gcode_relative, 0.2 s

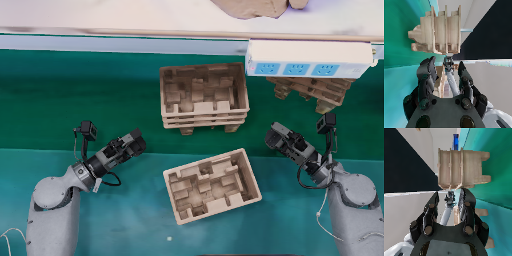R 513 -176 145, 66 75 0, 0 0 -100, 49. L 484 172 144, 64 -77 0, 0 0 100, 49. Camera 190 25 1034, 34 1 -94, 3 -100 0

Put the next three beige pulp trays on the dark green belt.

T1 G91 G1 X-0.1 Y-0.2 Z0.4 A0.0 B0.0 C0.0 S50.2
T2 G91 G1 X0.2 Y0.5 Z-0.3 A0.0 B0.0 C0.0 S49.9
